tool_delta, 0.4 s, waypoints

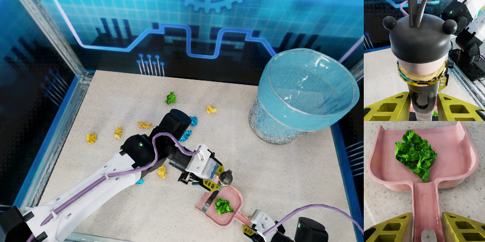R 210 722 -8, -55 69 48, 67 1 74, 25. L 88 517 91, 85 28 -45, -47 1 -88, 23. Camera 763, -1 89 45, 100 1 0

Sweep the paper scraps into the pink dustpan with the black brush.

R499501499502518500475 L510493470500500499477
